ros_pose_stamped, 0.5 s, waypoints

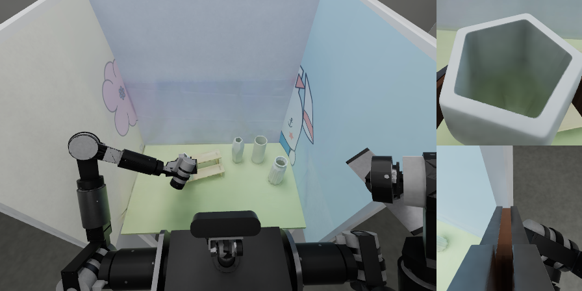R 81 -372 695, 26 -63 -73, -94 -35 -3, 0. L 510 198 252, 81 7 -58, 8 -100 -1, 62. Camera -114 5 1130, 63 1 -78, -2 -100 -3
right_pose: {position: {x: 0.0811, y: -0.3724, z: 0.6952}, orientation: {x: 0.761, y: -0.534, z: 0.311, w: 0.199}}
right_gripper: {position: 0.0000}
left_pose: {position: {x: 0.5100, y: 0.1977, z: 0.2519}, orientation: {x: -0.889, y: -0.034, z: -0.455, w: 0.021}}
left_gripper: {position: 0.0615}

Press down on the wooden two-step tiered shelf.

right_pose: {position: {x: 0.2267, y: -0.3153, z: 0.6615}, orientation: {x: 0.835, y: -0.431, z: 0.307, w: 0.150}}
left_pose: {position: {x: 0.5100, y: 0.1979, z: 0.2520}, orientation: {x: -0.889, y: -0.034, z: -0.456, w: 0.020}}
left_gripper: {position: 0.0557}
